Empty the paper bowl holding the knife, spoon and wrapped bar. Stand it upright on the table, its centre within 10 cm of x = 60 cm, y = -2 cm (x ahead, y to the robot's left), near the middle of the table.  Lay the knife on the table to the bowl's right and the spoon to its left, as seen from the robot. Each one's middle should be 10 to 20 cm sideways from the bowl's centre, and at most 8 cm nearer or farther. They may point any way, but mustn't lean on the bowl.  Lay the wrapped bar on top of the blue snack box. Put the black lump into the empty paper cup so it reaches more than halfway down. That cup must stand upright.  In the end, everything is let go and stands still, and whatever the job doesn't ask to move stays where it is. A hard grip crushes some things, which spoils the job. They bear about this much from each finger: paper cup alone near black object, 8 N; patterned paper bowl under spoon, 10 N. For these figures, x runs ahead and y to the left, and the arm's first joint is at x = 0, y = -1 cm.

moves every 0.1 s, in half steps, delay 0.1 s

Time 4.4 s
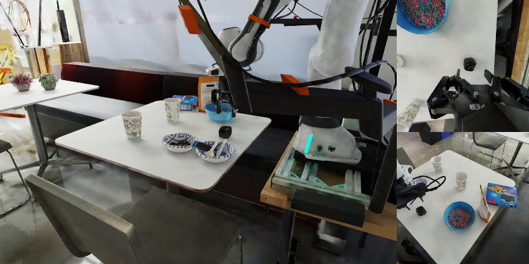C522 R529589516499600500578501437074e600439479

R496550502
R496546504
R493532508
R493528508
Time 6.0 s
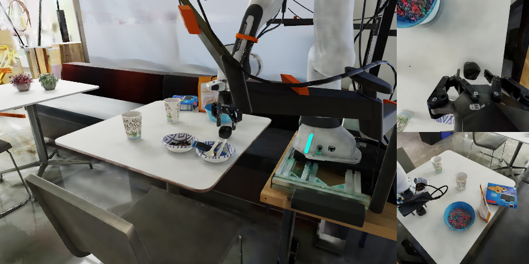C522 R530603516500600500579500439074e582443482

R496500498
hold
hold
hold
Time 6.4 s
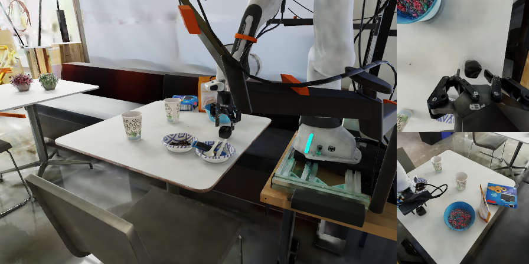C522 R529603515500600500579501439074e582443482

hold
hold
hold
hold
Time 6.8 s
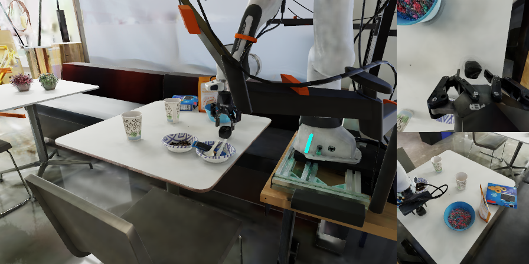C522 R529603516500600500579500439074e582443482

hold
hold
hold
R500500500500500500460
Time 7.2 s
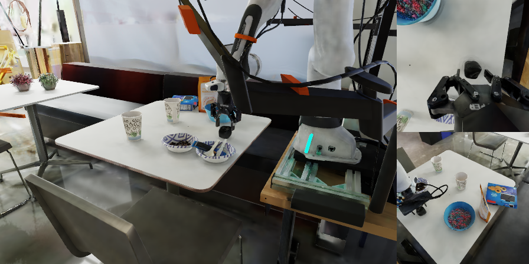C522 R529603516500600500579500439074e582443482

R500500500500500500460
R500500500500500500460
R500500500500500500460
R500500500500500500460
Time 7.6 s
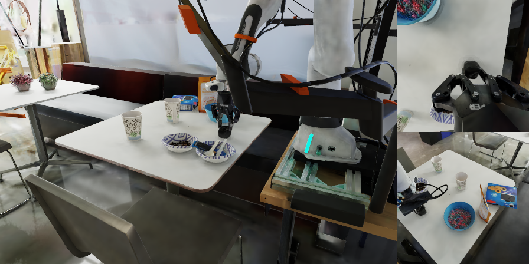C522 R529603515500600500579500439049e582443482

R500500500500500502460
R500500500500500502460
R500500500500500502460
hold
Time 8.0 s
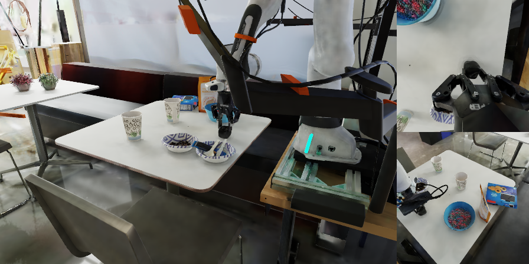C522 R529603515500600500579500439048e582443482

hold
hold
hold
R500464500500502500490
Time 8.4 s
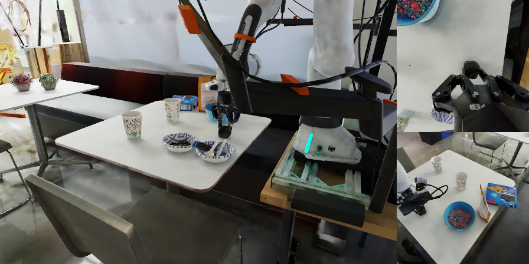C522 R529603515500600500579500438048e583443482

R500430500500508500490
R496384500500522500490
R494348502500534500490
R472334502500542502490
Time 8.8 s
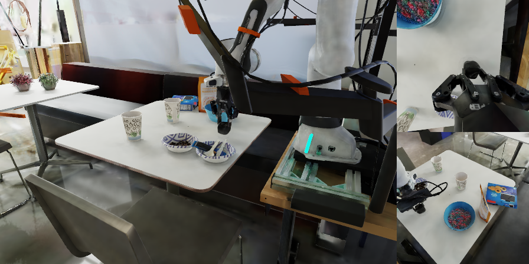C522 R528596515501600499576499434048e590441481

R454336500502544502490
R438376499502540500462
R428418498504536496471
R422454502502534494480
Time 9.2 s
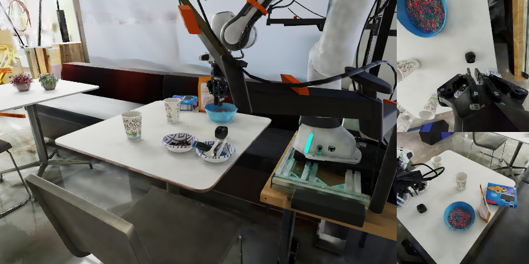C522 R519573515497600498561501421015e608438476

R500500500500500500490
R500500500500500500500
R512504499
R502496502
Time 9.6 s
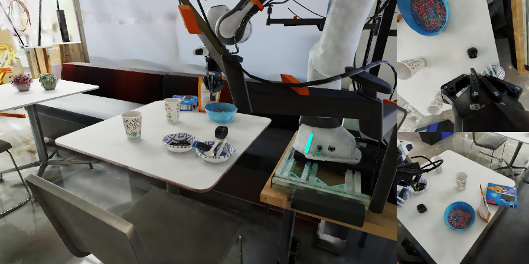C522 R515570515497600499557501418000e607438475

R502496502
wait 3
R514520501500492500540
R526544500502480498540
R534564499502468498540
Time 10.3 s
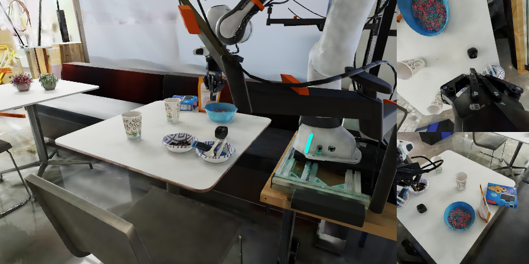C522 R515570515496600499558501419008e607438475

R536572499502466496540
R532570502502466496540
R524560504502470496540
R518552503504474496532
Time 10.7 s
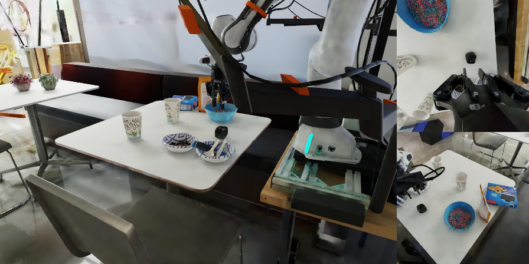C522 R521579514497600498569501428047e605439476

R514542503504478496522
R512536503504482496512
R510532505502484496500
R510530505502484496500
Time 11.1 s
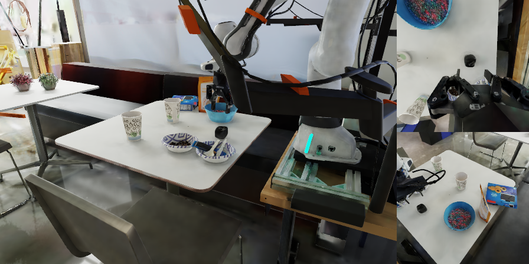C522 R523584514497600499575501434074e602439478

R510528505502484496500
R510528503504486496500
R508524503504488496500
R504520502502490498500
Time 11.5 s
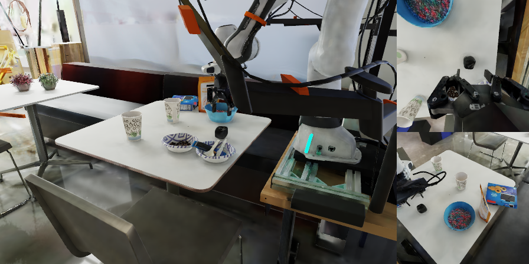C522 R525586514498600499578501438074e600439478

R502514504502492498500
R502512504502494498500
R500510504502494498500
R500510502502494498500
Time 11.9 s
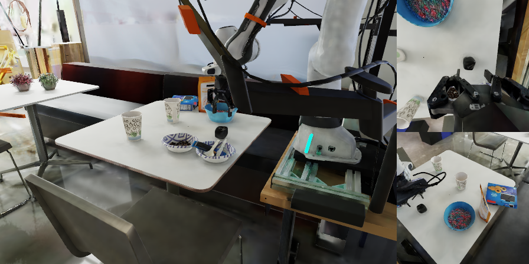C522 R525587514498600499579501439074e599439479

R500510502
R500508502
R500504504
hold
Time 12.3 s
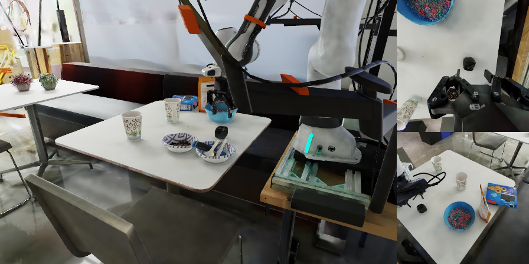C522 R525589514499600500581501441074e598439479

R498498504
R498496502
R498496502
hold
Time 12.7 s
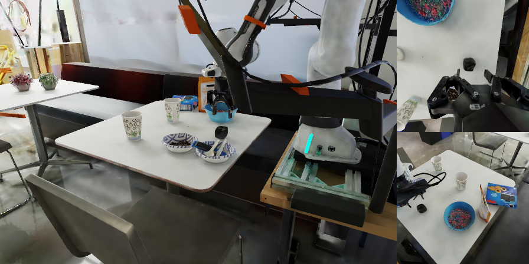C522 R525589515499600500581501441074e597439479

hold
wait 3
R498524502500504498500
R496542502500506498500
R496548504500506498500
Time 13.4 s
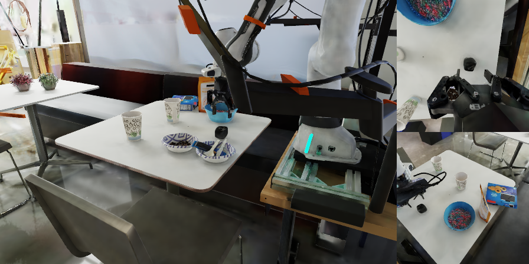C522 R525589515499600500581501441074e596440479

R494552502498508498500
R490550501498506500500
R490538501
R490536499
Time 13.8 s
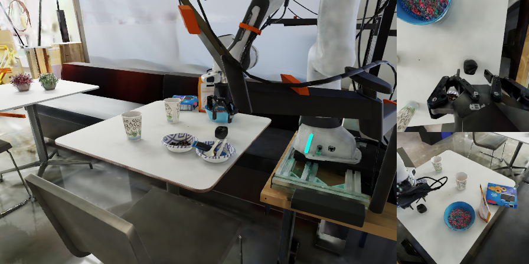C522 R525596516500600500580500440074e589441481

R492532499
R492530497
R492526495
R492526493
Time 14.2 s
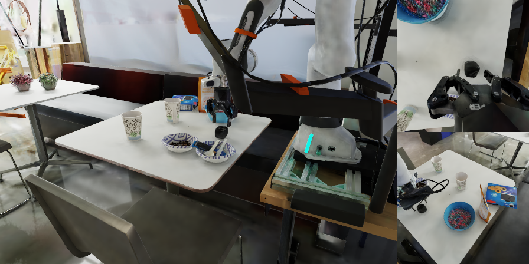C522 R525599516501600500580500439074e584442482

R495524492
R497526492
R497522492
R496516494
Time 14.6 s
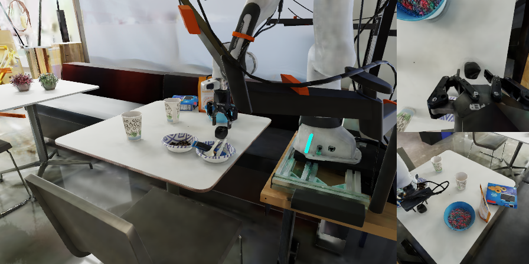C522 R525602516501600500580500439074e581443482

R494510494
R494506496
R494506496
R494506496
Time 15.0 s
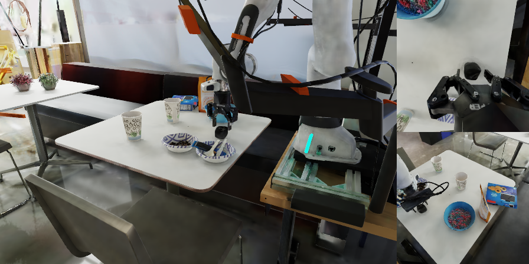C522 R525603516501600500580500439074e580444482

R496506496
R498504500
hold
hold
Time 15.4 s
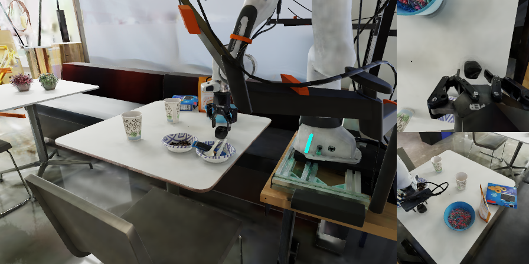C522 R525604515500600500579500439074e579444482

hold
hold
hold
hold
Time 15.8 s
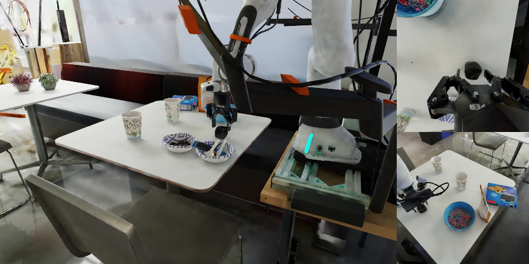C522 R525604515500600500579500439074e579444482

hold
R500498498500500500460
R500498498500500500460
R500498498500500500460
R500498498500500500460
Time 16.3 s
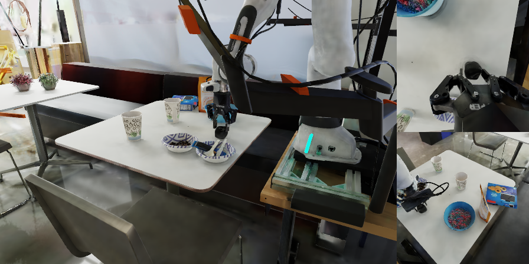C522 R525604515500600500579500439056e579444482

R500498498500500500460
R502500498500500500460
R502498498500500500460
R502500498500500500460
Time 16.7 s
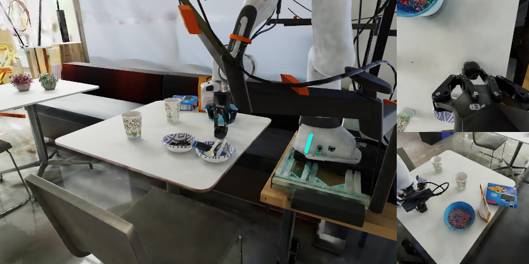C522 R525604515500600500579500439049e579444482

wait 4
R502466498500506500490
R502432498500512500490
R500386498500524500490
R498352498500534500490
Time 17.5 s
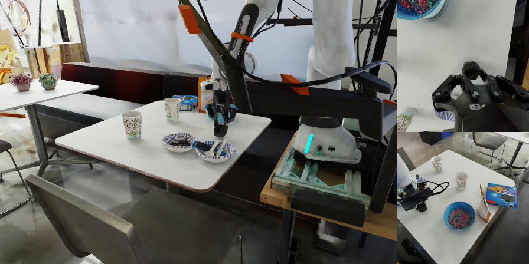C522 R524601515500600500577500437049e583443481

R478336496500542502490
R460334497500544502490
R444370500500540500490
R430408501502536498490
